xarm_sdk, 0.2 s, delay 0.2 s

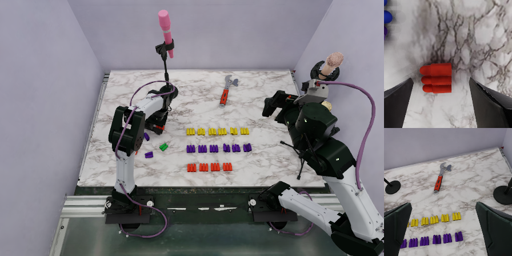R 242 -251 403, 99 -4 -15, -7 -98 -18, 87. L 380 203 20, 10 36 -93, 98 -21 3, 73. Camera -174 46 947, 51 -1 -86, -1 -100 0
right.set_servo_cartesian([242.4, -250.6, 403.2, -130.2, -76.4, -53.0])
right.set_gripper_position(849)
left.set_servo_cartesian([380.0, 203.2, 20.3, 178.3, -22.0, 78.7])
left.set_gripper_position(708)

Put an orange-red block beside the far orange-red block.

right.set_servo_cartesian([242.3, -250.7, 403.4, -129.9, -76.4, -53.3])
right.set_gripper_position(850)
left.set_servo_cartesian([377.7, 205.4, 20.0, 179.4, -22.3, 78.2])
left.set_gripper_position(711)
